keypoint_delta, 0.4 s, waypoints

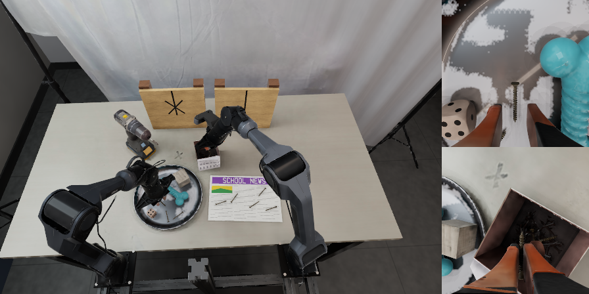R -56 823 517, -41 91 7, 71 27 65, 5. L -229 908 339, 0 100 -1, 68 0 74, 21. Camera 942, 0 85 53, 100 0 0

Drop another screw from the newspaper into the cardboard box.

R502496501501499507495496500 L500500500502500503496500497
